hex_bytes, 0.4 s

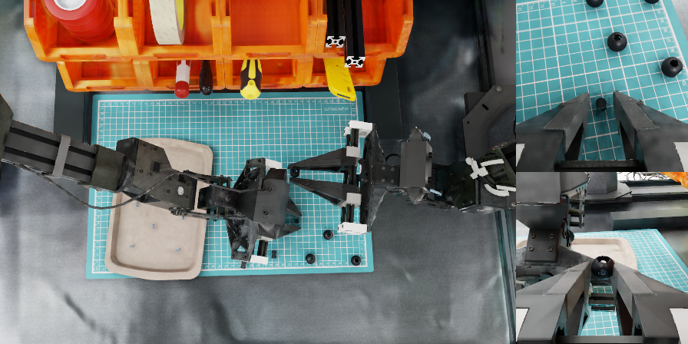R 79 676 126, -100 0 10, 10 2 100, 14. L 81 779 69, 80 59 -13, -15 -1 -99, 14. Camera 800, 3 98 18, 100 -3 0

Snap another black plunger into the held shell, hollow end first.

800800800800800800FFF8008068047FD808801FFF
